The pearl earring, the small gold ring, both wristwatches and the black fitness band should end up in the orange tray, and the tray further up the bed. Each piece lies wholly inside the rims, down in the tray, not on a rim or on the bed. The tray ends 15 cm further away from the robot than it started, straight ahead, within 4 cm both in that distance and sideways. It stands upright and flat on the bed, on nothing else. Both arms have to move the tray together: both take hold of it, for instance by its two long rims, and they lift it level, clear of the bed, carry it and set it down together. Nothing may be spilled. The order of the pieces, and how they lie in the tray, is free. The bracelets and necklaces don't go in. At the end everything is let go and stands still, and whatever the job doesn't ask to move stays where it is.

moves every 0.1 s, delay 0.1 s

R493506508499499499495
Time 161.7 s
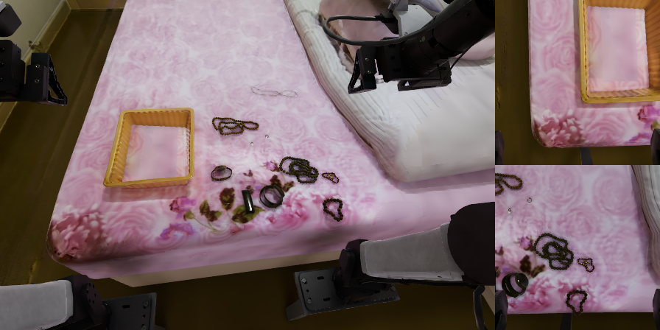C553 R564564346493588546599500515098 L419566326495589546599500511098

R487513515497497499495
R481522523495496498492
R478528528494496498492
R479528528494496498492
R480527527494496497492
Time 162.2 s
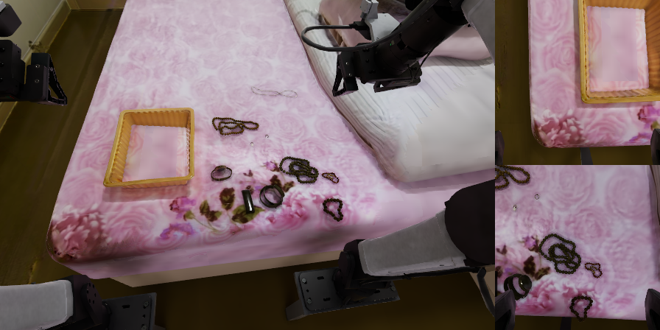C553 R557571353491591540598500522087 L419566326495589546599500511098

R480528527494496497492
R480528526494495497492
R480529526494494496492
R480528526494494496492
R480526526494493496492
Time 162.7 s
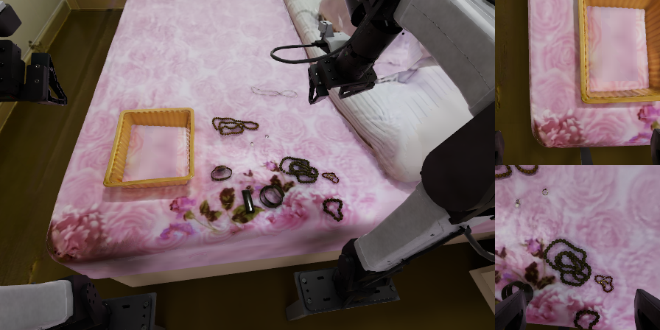C553 R549585362492596528595499530072 L419566326495589546599500511098

R480525527494492496492
R480525526494491496492
R480526524493490496492
R481528522493490496492
R481530521492490496492
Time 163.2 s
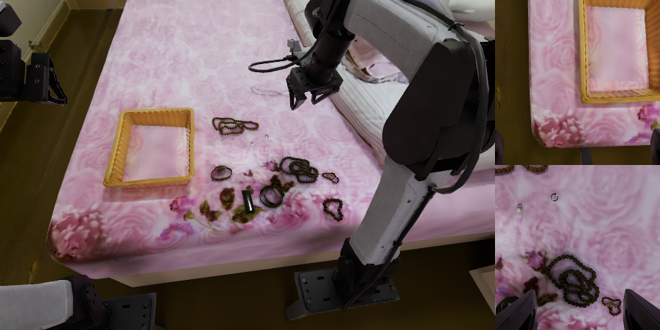C553 R541596372493598518592499538059 L419566326495589546599500511098

R482530519492490496492
R482531518492490496492
R482533515491490495492
R483533513491491495492
R489522506493493496492
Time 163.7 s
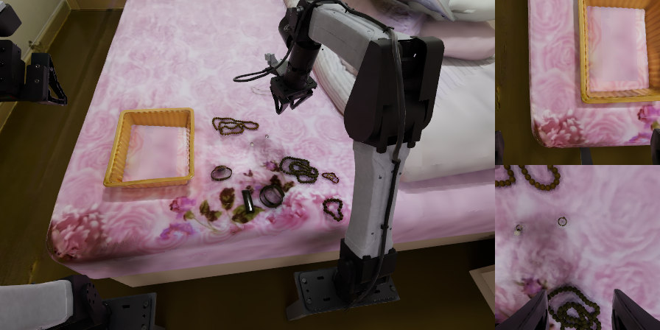C553 R533611383495599509587500549043 L419566326495589546599500511098

R493520502493494497492
R495517501493495497492
R494518503494495497492
R493520501494495497494
R494519497493495497500
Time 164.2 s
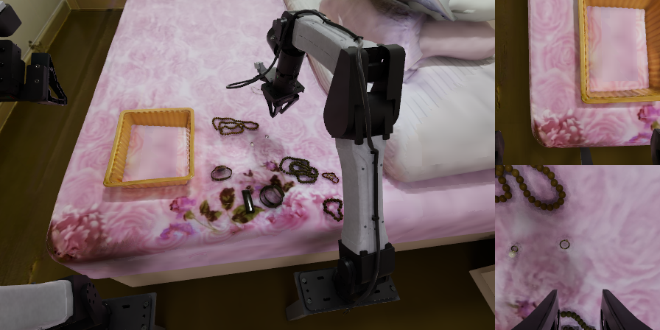C553 R529620388497600504585500553028 L419566326495589546599500511098

R496511496495496497500
R498509496496497498500
R499508495496497498500
R499511496495497498500
R498513496495497498500
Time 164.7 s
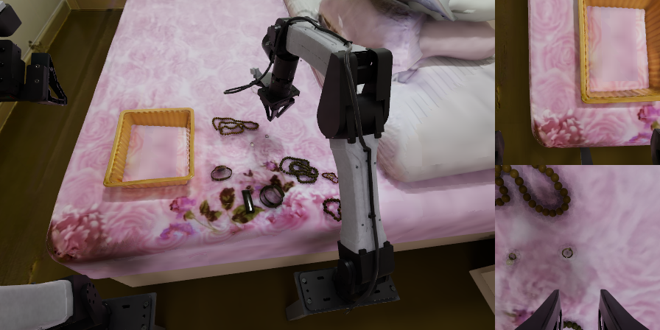C553 R528624388498600502583501555027 L419566326495589546599500511098

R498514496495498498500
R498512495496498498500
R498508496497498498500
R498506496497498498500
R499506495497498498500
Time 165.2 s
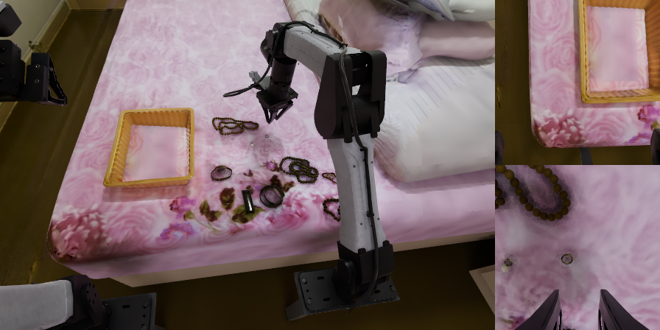C553 R527626389498600501583501556027 L419566326495589546599500511098

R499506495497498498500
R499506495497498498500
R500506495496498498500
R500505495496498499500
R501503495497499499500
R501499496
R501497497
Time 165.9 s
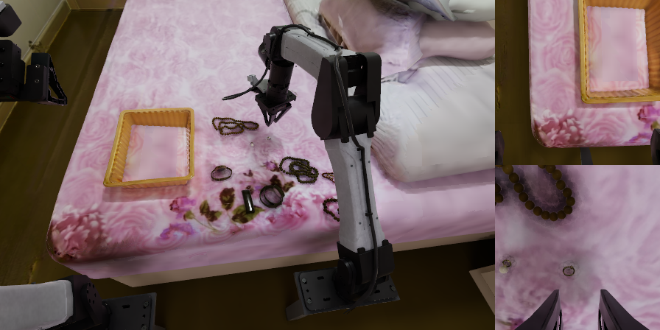C553 R527629388499600498582502557027 L419566326495589546599500511098

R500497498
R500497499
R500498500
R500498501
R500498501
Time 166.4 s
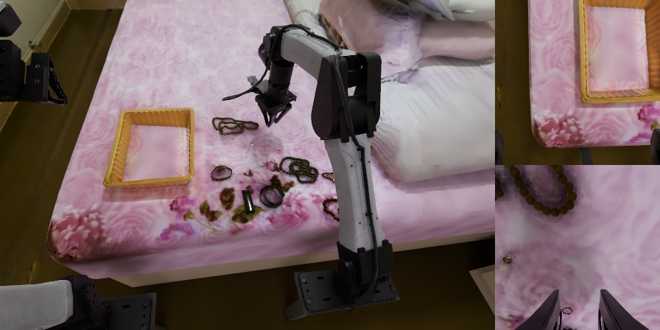C553 R527629387500600497582502557027 L419566326495589546599500511098

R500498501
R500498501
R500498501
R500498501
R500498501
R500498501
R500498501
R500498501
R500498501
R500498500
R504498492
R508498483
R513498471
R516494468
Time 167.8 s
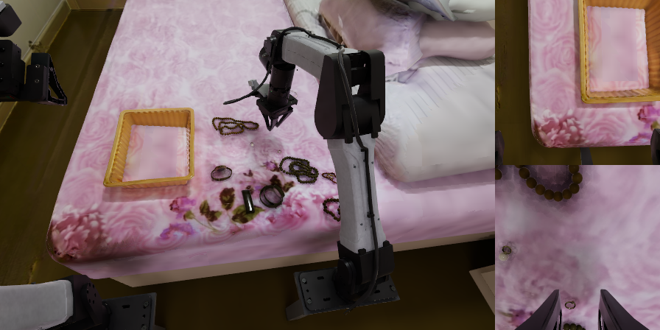C553 R529630383501600494582503557027 L419566326495589546599500511098

R515493474505500502500
R512494480505500502500
R512498484505500502500
R509512491503501501500
R507522497
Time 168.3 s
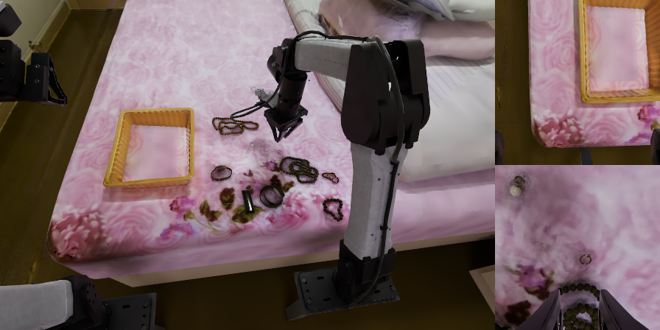C553 R533627370500600496581502558027 L419566326495589546599500511098

R504520503
R503522504
R503524503
R504526501
R504523500
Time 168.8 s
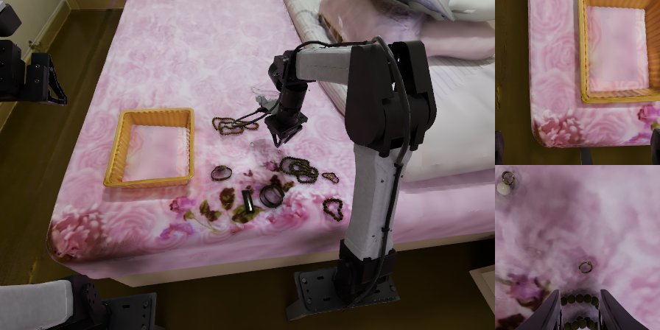C553 R533632370499600498581501558027 L419566326495589546599500511098

R505523500
R505524499
R505526497497501499500
R506527496496501499500
R506523497497501499500
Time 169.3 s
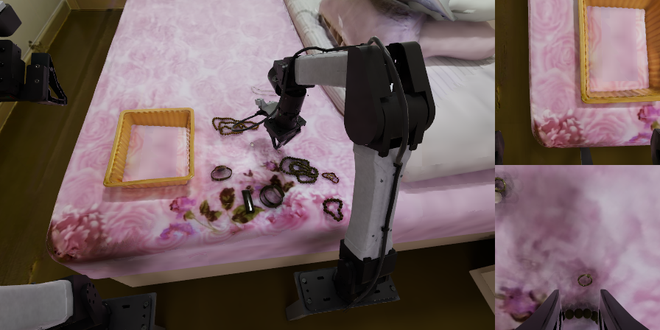C553 R533636371499600501581501558027 L419566326495589546599500511098

R506523496497501499500
R506523496497501499500
R506522496497501499500
R506520496496501499500
R506518495496501499500
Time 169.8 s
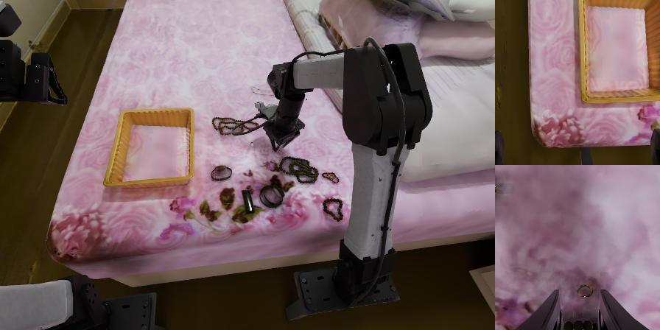C553 R533638371499600501581501558027 L419566326495589546599500511098

R506517495496501499500
R506516495496501499500
R506516495496501499500
R505514495497501499500
R503509496
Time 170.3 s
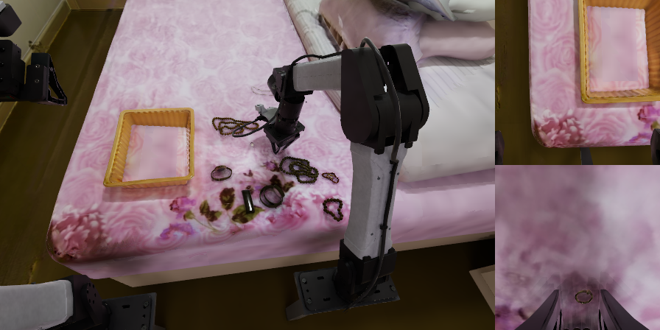C553 R534641370499600499581501558027 L419566326495589546599500511098

R501503499
R501503499
R501503499499500500495
R501503499499500500495
R501503498499500500495
R500503498499500500495
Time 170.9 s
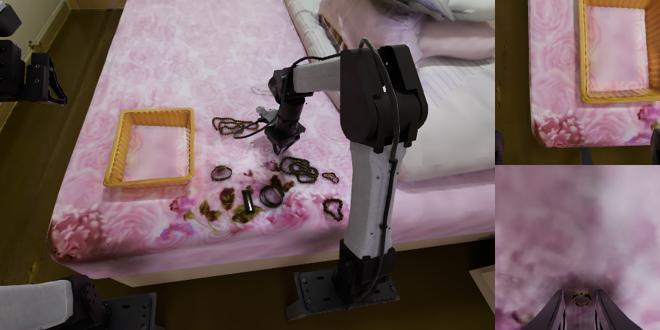C553 R534642370500600499582501558022 L419566326495589546599500511098

R500503498499500500495
R500503498499500500495
R501503498499500500495
R501503498499500500495
R501503498499500499495
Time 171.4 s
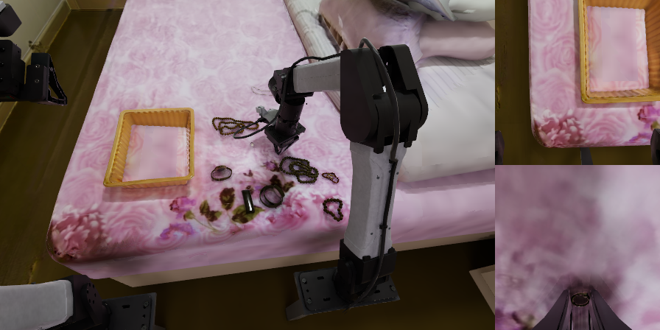C553 R534642370500600499582501558014 L419566326495589546599500511098

R501503498499500499495
R501503498499500500495
R500503498499500500495
R500502498499500500495
R501503498499500500508
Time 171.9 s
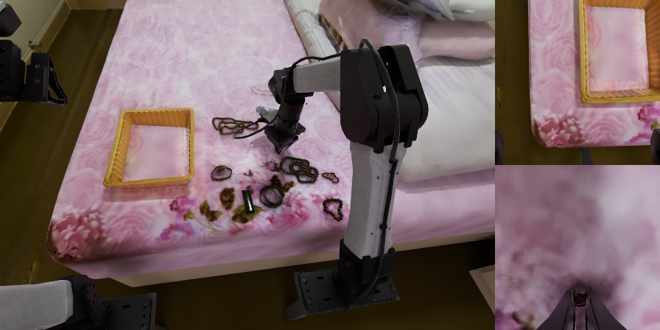C553 R534642370499600499582501558011 L419566326495589546599500511098

R501503498
R501503498
R501503498
R501503498
R501503498
R501503498
R501503498
R504493497
R507484497
R502466498
R495448498501500501500
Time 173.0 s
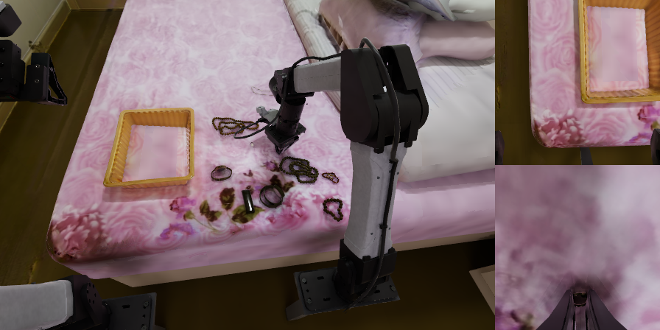C553 R535642370500600498582502558011 L419566326495589546599500511098

R478443503505498503500
R465445505508498505500
R456449503509497506500
R450455503509498508500
R449459504509499509500
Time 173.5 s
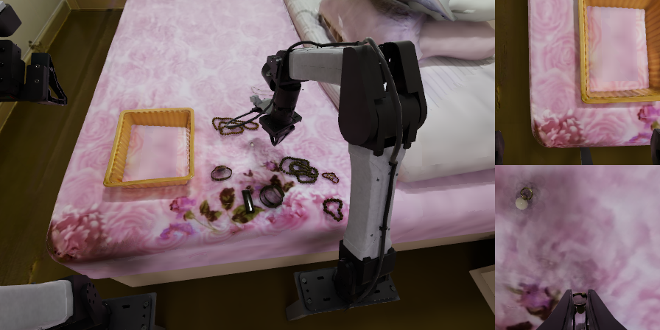C553 R528632370499600499579502561011 L419566326495589546599500511098

R449461506510499510500
R462467505509500508500
R461471505509500509500
R457472507510500510500
R448470510512499512500
